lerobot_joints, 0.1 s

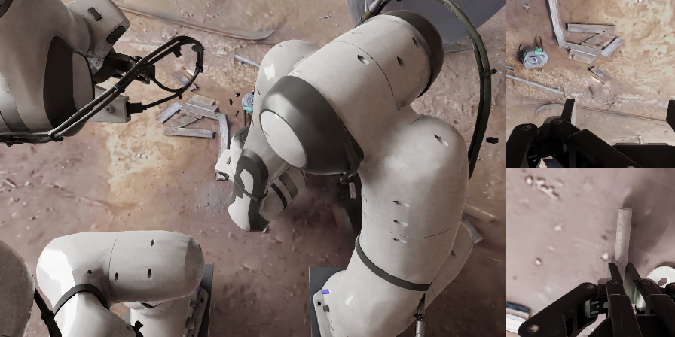R joints 41 21 0 -158 -6 179 -64, 271 28 11, 0 0 -100, -94 -35 0, 12. L joints 2 -64 8 -161 3 125 7, 343 269 443, 47 -1 -88, 3 100 0, 89. Camera -114 -2 969, 45 3 -89, 3 -100 -2
{"right_j1.pos": 40.9, "right_j2.pos": 20.9, "right_j3.pos": 0.2, "right_j4.pos": -158.1, "right_j5.pos": -6.1, "right_j6.pos": 179.0, "right_j7.pos": -64.4, "right_grip.pos": 13, "left_j1.pos": 2.2, "left_j2.pos": -64.0, "left_j3.pos": 7.8, "left_j4.pos": -161.2, "left_j5.pos": 3.2, "left_j6.pos": 125.2, "left_j7.pos": 6.8, "left_grip.pos": 100}

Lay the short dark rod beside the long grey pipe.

{"right_j1.pos": 37.6, "right_j2.pos": 8.8, "right_j3.pos": 4.0, "right_j4.pos": -161.1, "right_j5.pos": -3.6, "right_j6.pos": 169.9, "right_j7.pos": -66.4, "right_grip.pos": 0, "left_j1.pos": 2.2, "left_j2.pos": -64.0, "left_j3.pos": 7.8, "left_j4.pos": -161.2, "left_j5.pos": 3.2, "left_j6.pos": 125.2, "left_j7.pos": 6.8, "left_grip.pos": 100}
